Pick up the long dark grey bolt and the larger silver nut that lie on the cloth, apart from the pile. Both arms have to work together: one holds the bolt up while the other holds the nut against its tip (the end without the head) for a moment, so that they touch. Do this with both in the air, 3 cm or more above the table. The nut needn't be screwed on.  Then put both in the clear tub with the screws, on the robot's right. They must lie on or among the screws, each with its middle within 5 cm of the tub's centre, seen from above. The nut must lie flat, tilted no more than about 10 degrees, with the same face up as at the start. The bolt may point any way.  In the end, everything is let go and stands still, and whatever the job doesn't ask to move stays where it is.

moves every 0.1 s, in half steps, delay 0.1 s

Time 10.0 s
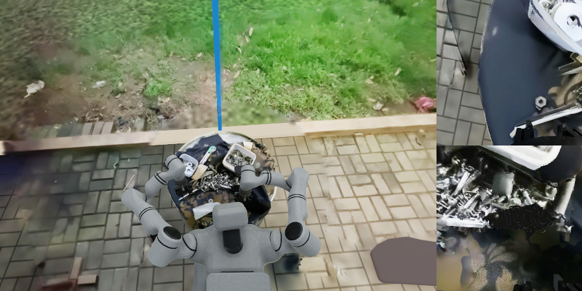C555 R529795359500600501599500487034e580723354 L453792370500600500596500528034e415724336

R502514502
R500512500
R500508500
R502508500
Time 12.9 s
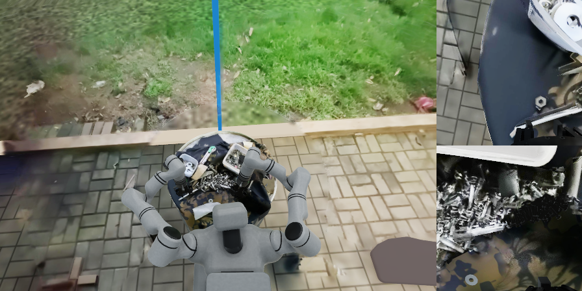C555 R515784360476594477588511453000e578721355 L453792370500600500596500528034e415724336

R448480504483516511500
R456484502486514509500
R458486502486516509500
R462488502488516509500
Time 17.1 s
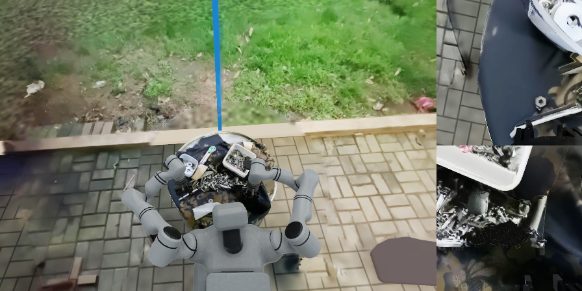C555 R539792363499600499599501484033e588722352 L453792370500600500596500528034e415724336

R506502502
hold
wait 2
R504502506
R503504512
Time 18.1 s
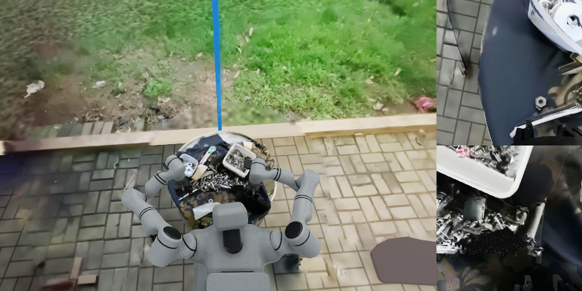C555 R540793366500600500599500484033e589722352 L453792370500600500596500528034e415724336

R501504514
R501506516
R501506514
R500508510
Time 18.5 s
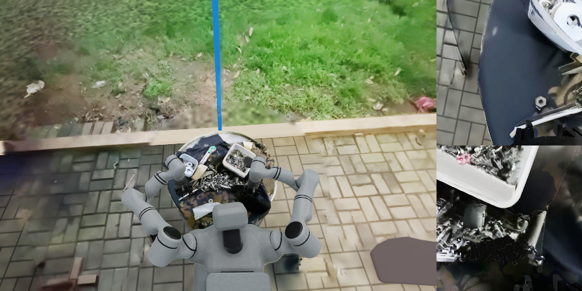C555 R541795368500600500599500485033e589722352 L453792370500600500596500528034e415724336

R500510508
R498514504
R498516500
R498512498
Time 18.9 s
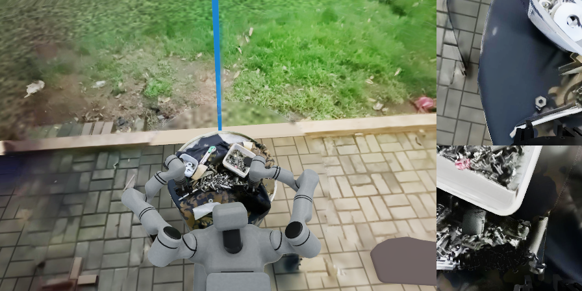C555 R541797370500600500599500486033e589722352 L453792370500600500596500528034e415724336

R500508498
R500508500
R500508498
R498508498
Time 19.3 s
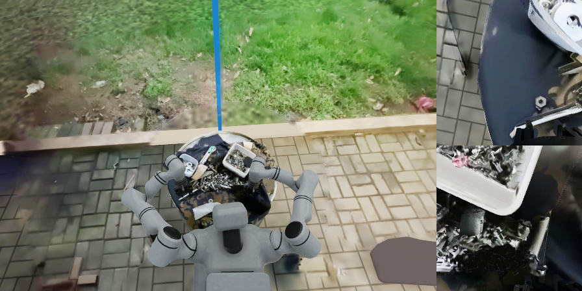C555 R541798370500600500599500485033e589723352 L453792370500600500596500528034e415724336

R498508498
R498508498
R500500500
hold
R500498500
hold
R500500500500500500468
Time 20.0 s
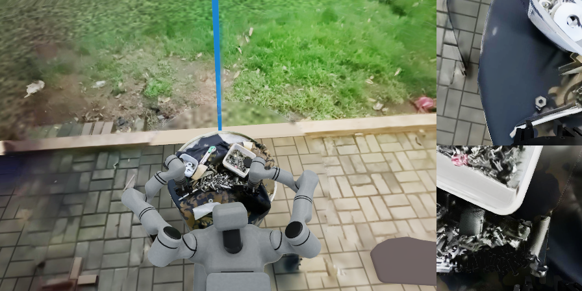C555 R541798370500600500599500486033e589723351 L453792370500600500596500528034e415724336

R500500500500500500468
R500500500500500500480
R500500498500500500494
R500500498500500500494
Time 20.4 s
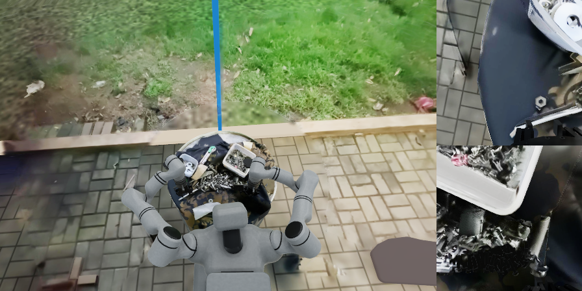C555 R541798370500600500599500486008e589723351 L453792370500600500596500528034e415724336

R500500500500500500494
R506498496
R512496495
R517498487
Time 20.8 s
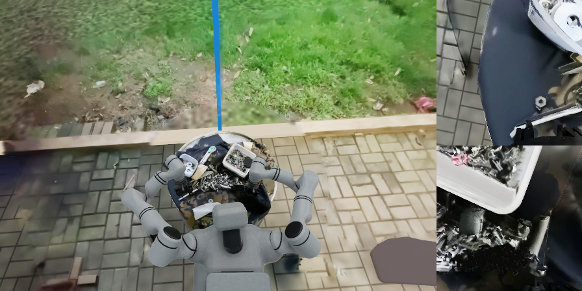C555 R542798369500600500599500486008e590723351 L453792370500600500596500528034e415724336

R519498483
R515500477
R509500478
R505500480
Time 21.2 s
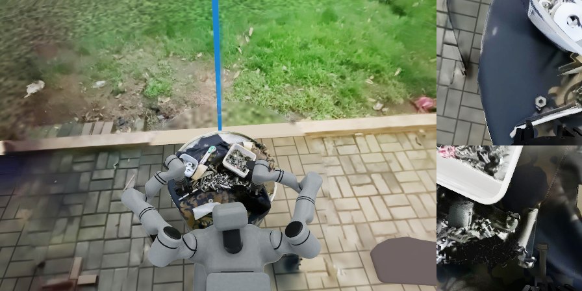C555 R544798365500600500599500486008e593724350 L453792370500600500596500528034e415724336

R505500486
R503500486
R501500484
R501500482
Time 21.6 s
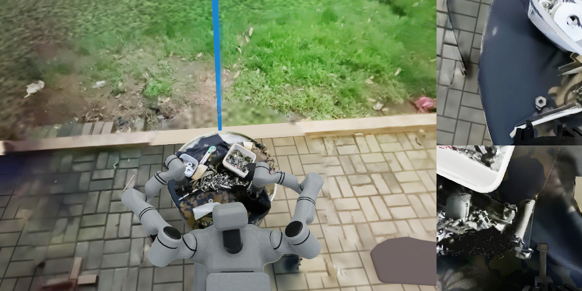C555 R544798363500600500599500486008e593724349 L453792370500600500596500528034e415724336

R501500482
R501500488
R500502494
R500502496
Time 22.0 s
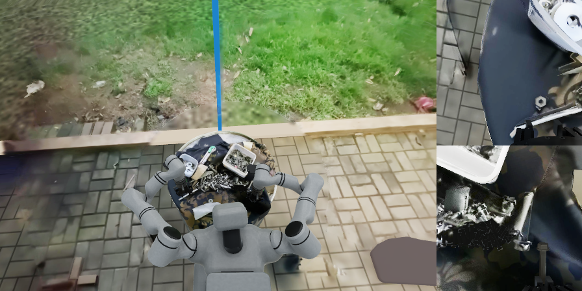C555 R544798361500600500599500486007e594725349 L453792370500600500596500528034e415724336

hold
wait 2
R500502498500500500514
R500500498500500500513
R500500500500500500510
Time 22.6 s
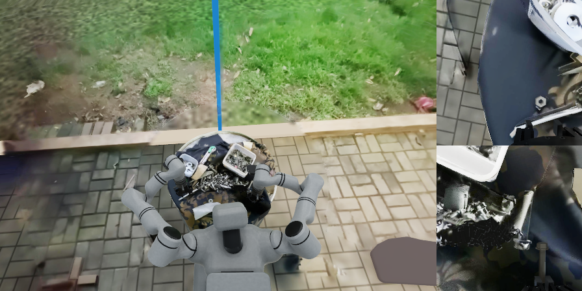C555 R544798361500600500599500486018e594725349 L453792370500600500596500528034e415724336

hold
hold
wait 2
R502500510
R503500522
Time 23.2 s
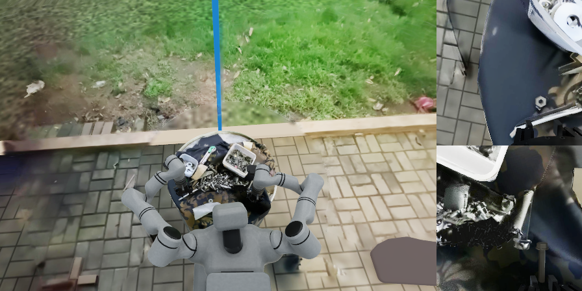C555 R545798361500600500599500486019e594725349 L453792370500600500596500528034e415724336

R503500530
R502500532
R503498526
R501498520
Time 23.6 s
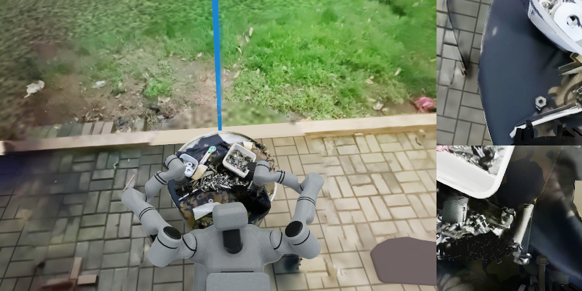C555 R546798366500600499599500486019e593724349 L453792370500600500596500528034e415724336

R499498512500502500481
R498498506500500500481
R498498504500500500491
R498498502500500502494
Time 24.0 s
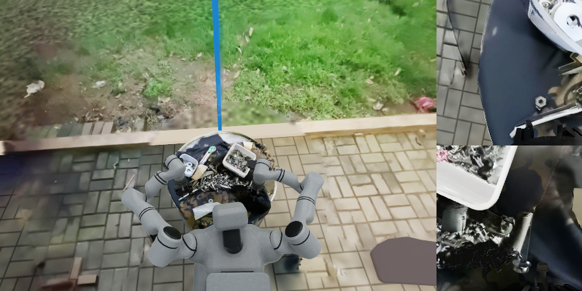C555 R546798368501600500599499485008e593723349 L453792370500600500596500528034e415724336

R498498500500500502494
R498500500500500500494
R498488500496506504494
R498474498492512508494
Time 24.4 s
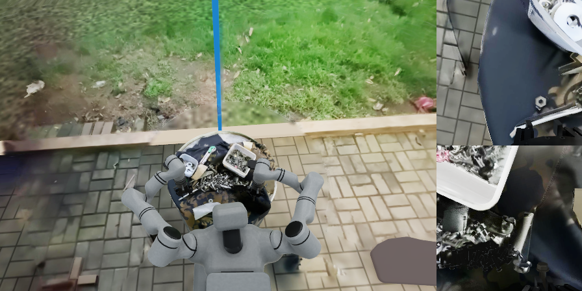C555 R545798367499600498599501484008e594723349 L453792370500600500596500528034e415724336

R500456498485520511494
R498446496479524515494
R484452499477526515494
R470462499477528515494
